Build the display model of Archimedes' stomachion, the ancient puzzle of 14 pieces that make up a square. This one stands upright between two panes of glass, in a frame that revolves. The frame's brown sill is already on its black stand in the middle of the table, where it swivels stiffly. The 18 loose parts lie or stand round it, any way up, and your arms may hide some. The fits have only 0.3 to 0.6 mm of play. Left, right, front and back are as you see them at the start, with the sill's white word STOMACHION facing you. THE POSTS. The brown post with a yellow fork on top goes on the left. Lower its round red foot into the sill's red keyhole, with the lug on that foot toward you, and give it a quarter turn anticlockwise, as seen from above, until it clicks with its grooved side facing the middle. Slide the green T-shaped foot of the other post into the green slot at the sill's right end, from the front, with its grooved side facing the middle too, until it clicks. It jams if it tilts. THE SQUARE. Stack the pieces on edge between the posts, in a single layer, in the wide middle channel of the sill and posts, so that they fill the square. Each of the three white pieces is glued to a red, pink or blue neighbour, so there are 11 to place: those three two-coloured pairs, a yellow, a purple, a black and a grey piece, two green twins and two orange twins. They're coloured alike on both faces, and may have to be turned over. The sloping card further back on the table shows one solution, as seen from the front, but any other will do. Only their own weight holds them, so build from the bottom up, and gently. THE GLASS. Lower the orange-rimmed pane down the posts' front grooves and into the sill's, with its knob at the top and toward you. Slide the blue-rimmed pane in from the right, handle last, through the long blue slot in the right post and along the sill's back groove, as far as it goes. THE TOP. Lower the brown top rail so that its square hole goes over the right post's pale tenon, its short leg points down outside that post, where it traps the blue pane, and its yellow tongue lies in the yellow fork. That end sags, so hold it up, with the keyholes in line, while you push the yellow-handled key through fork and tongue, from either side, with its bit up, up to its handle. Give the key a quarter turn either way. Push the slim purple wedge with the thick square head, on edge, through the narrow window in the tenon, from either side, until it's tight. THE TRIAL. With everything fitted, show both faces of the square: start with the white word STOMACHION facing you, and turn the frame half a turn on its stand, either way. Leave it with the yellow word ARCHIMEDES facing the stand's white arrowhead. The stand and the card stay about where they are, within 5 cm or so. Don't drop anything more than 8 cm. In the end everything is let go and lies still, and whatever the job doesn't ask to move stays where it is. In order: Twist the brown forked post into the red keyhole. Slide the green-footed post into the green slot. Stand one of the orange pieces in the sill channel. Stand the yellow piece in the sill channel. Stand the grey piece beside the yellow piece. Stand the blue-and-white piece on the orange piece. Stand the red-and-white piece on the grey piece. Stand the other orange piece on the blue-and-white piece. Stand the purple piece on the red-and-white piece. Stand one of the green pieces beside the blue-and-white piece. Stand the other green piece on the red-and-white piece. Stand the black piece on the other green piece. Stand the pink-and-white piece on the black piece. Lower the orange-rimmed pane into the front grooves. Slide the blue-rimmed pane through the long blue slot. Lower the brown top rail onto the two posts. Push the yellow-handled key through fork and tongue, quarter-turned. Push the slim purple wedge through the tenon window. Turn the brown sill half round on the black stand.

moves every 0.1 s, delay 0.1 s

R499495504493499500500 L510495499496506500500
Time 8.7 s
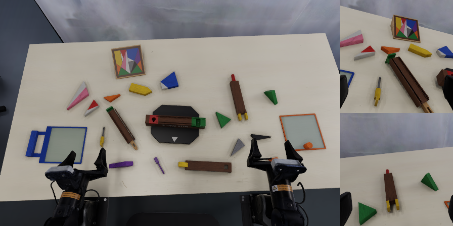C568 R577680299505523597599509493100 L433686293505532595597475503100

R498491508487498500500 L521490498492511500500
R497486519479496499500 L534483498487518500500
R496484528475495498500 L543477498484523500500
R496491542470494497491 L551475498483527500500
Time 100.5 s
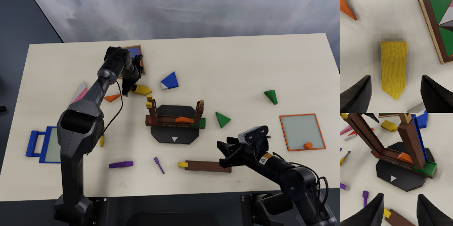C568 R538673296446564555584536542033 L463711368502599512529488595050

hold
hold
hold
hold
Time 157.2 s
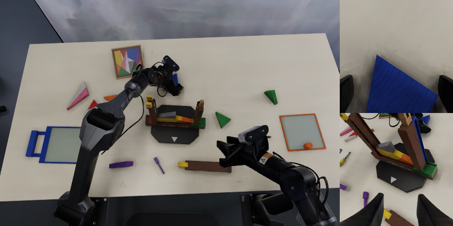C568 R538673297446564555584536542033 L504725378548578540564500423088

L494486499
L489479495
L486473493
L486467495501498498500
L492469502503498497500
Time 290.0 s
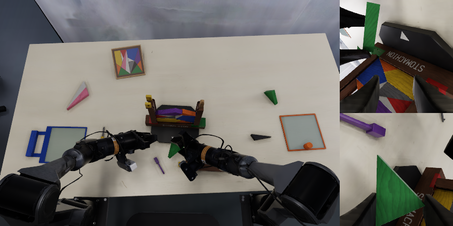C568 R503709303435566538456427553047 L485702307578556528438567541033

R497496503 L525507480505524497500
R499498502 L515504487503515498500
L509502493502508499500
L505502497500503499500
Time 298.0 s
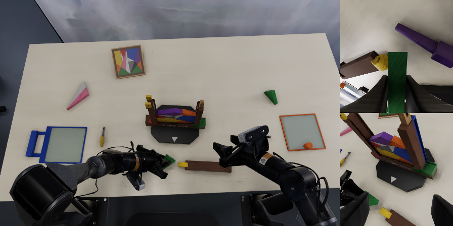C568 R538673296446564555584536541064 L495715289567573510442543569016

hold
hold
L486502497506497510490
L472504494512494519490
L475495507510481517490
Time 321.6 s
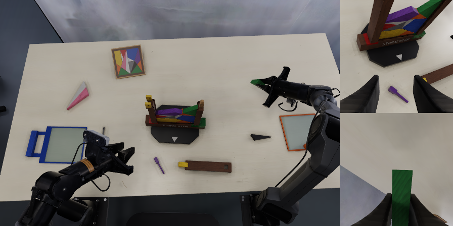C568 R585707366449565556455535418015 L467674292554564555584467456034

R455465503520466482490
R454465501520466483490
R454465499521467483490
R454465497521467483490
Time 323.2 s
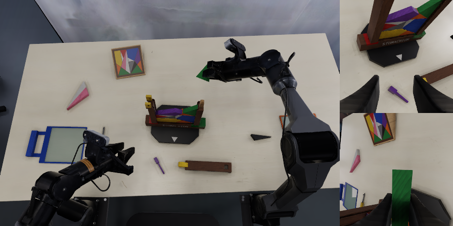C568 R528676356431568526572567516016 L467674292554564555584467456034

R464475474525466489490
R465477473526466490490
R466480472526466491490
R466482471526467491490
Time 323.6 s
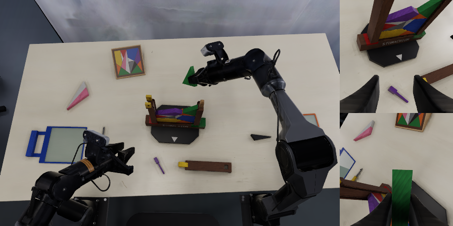C568 R515671348431570518565550558016 L467674292554564555584467456034

R467488472525467491490
R468493472525467492490
R469503472525466493490
R469510472524466493490
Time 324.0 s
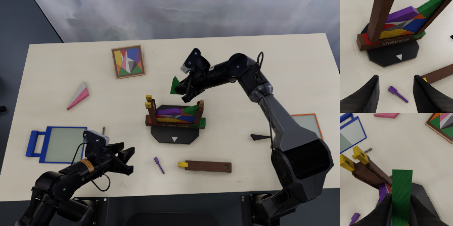C568 R504670338432572510541526588016 L467674292554564555584467456034

R474520476521471494490
R479527480518476496490
R489530489512486498490
R496531496506493499490
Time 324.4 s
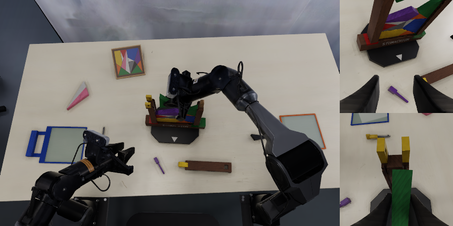C568 R495677330434575504510504599016 L467674292554564555584467456034

R495521501
R492512503
R493503502
R496499501
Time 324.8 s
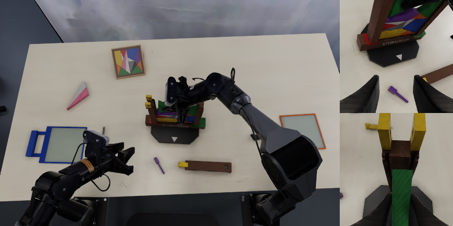C568 R494684329435576503506501600016 L467674292554564555584467456034

R498497501
R499496501
R499496502
R499497502
R499497501
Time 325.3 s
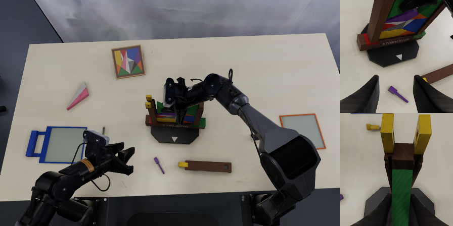C568 R493685329435576503506501600016 L467674292554564555584467456034

R500498501
R500498501
hold
hold
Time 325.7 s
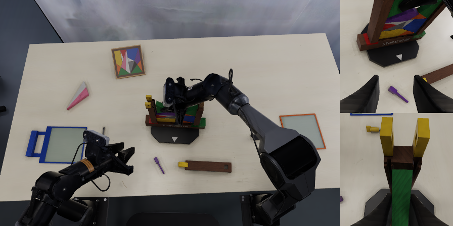C568 R492684329434575503506501600016 L467674292554564555584467456034

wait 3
R500498501500501499490
hold
R500499501500500498490
R500501499501500497490
R499502499501500497490
R499502498
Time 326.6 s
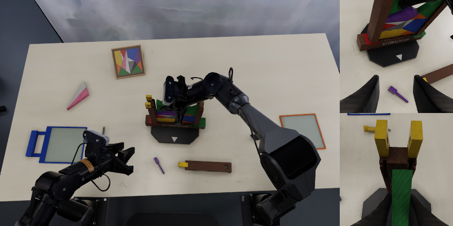C568 R493684330435576504507500600016 L467674292554564555584467456034

hold
hold
hold
hold
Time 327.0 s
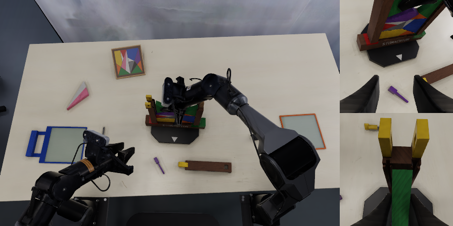C568 R492684329436577504507500600016 L467674292554564555584467456034

hold
R499499500
R498499500500500501490
R497499501
R496500501
R495501501
R494503500
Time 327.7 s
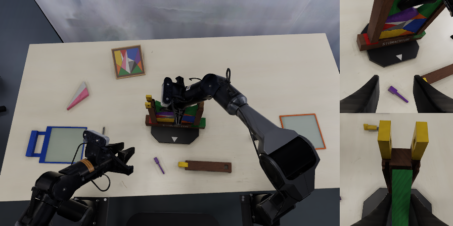C568 R492684329436577505507499600016 L467674292554564555584467456034

R496503500
R497504500
R498504501
R498504501
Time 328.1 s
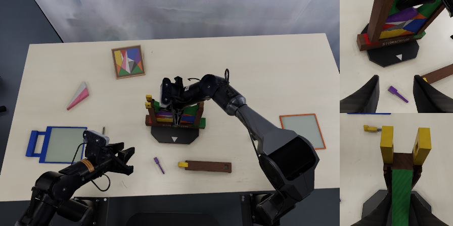C568 R491684329436576505506498600016 L467674292554564555584467456034

R498504501
R499504500
R499503500
R499502500
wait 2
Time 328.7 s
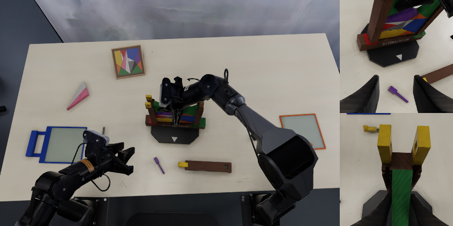C568 R490685329435576505507499600016 L467674292554564555584467456034

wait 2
R500501500
R501502500
R501504500
R501506500499500499490
R501508500
R501509500
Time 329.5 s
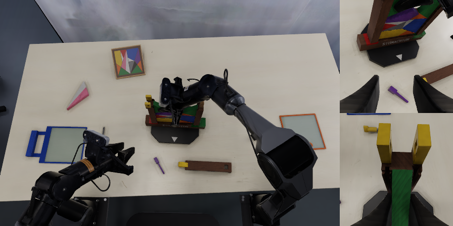C568 R490685329435576504507500600016 L467674292554564555584467456034

R501507500
R501505500
R501504500
R501504500
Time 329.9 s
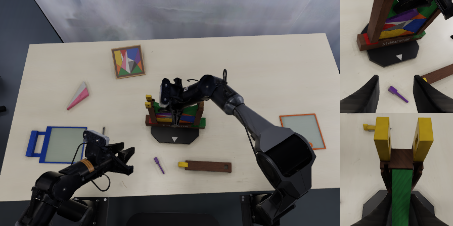C568 R490687329436576504507501600016 L467674292554564555584467456034

R501503500
R501503500
R501503500
R501502499
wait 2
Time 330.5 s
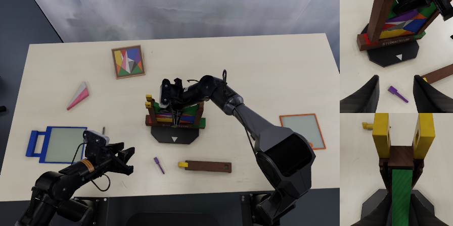C568 R490687330436577504507500600016 L467674292554564555584467456034

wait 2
R500498500
R501497501500500501490
R500497501500500501520
R501498501500500501520
R501498501500501500515
R501498501
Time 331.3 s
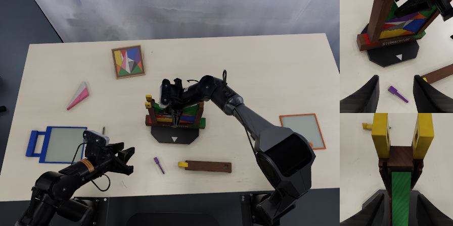C568 R490687330436576504507500600033 L467674292554564555584467456034

R502498501
R501498501
R501498501
R502490501
R502482501
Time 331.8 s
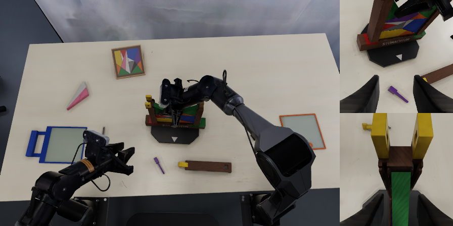C568 R490687330436576504508501600033 L467674292554564555584467456034

R505473501499503501500
R509468501499505501500
R516461502498510501500
R522456503498513501500
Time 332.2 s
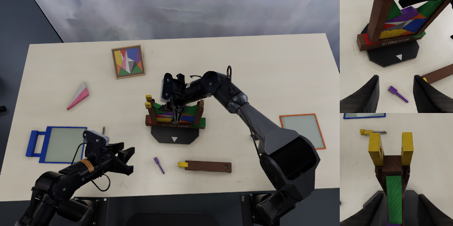C568 R492680331436576507513501599033 L467674292554564555584467456034

R531447502497519502500
R537441501496523503500
R544444500494528503500
R549449500492533503500
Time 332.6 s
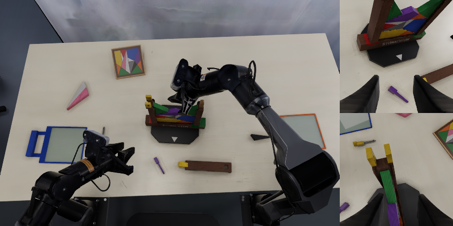C568 R502663333437575518533505594033 L467674292554564555584467456034

R551468501488536503500
R550483502485538503500
R547501504483538504500
R545513504481538504500
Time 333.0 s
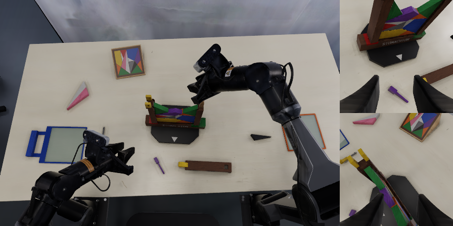C568 R518652335445576533567518572033 L467674292554564555584467456034

R544523504480537504506
R543526504480537504506
R542530502480537504505
R541532501481538504500
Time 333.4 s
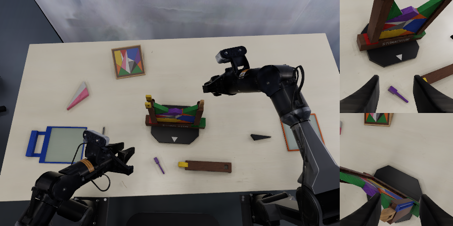C568 R532659337457583536589533532039 L467674292554564555584467456034

R540535499482538504500
R540537499482538503500
R540539498483538503500
R540542496483539502500
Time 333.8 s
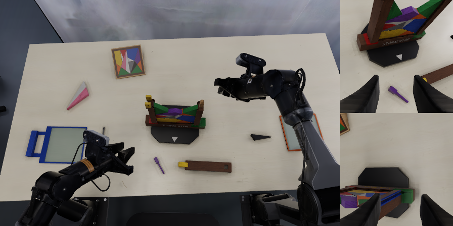C568 R545670336468589533591538484040 L467674292554564555584467456034

R539546493482539502500
R538548490482539502500
R538547486483539501500
R537546483483539501500
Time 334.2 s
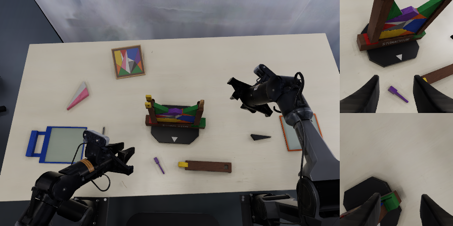C568 R557684334480594526573532440040 L467674292554564555584467456034

R537545480484539500500
R536544477484540500500
R534543473485539499500
R532541470485539498500
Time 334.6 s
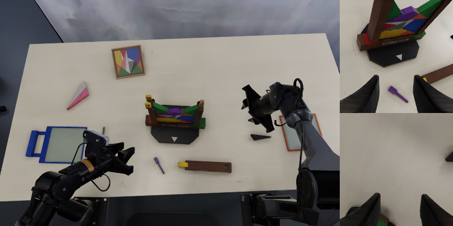C568 R569697327489598516539519410040 L467674292554564555584467456034

R528537470486536497500
R525533471487533497500
R520526475490526497500
R516522478492521497500
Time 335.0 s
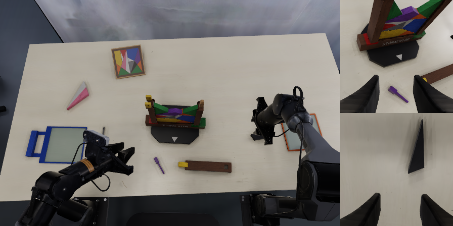C568 R578708318496600505501505400040 L467674292554564555584467456034

R510514486494512498500
R505509492496506499500
R503506496
R502505496
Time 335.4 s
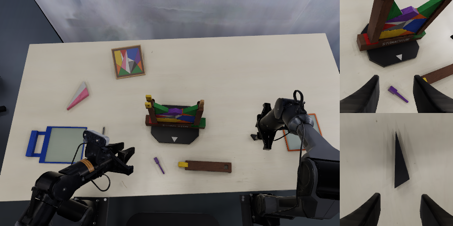C568 R581711315498600501486500401040 L467674292554564555584467456034

R501505496
R501504496
R501504497
R501502498
R500501498
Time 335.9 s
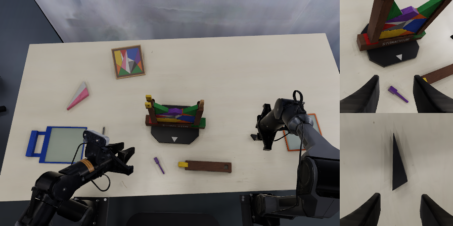C568 R581712314498600499486499401040 L467674292554564555584467456034

hold
hold
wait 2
R500509500
R500517501
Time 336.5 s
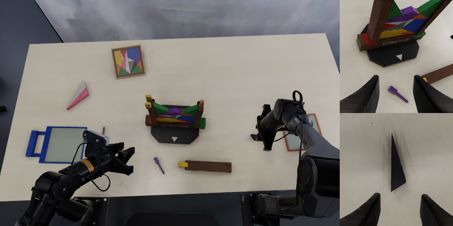C568 R581713314498600499486498401040 L467674292554564555584467456034

R500523501
R500522502
R500519502
R500515502501500500500
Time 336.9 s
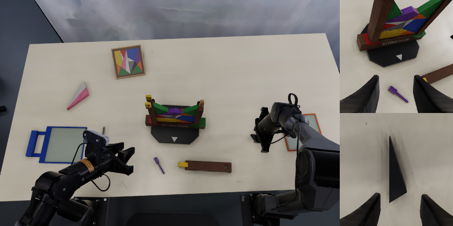C568 R582719314498600498486498401040 L467674292554564555584467456034

R499510502
R499508501
R499508501
R498509501
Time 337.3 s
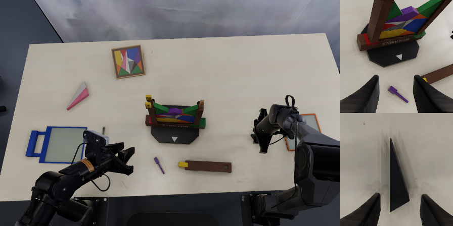C568 R582723314499600499486499401040 L467674292554564555584467456034

R498510501
R498509501
R498506501
R498503501
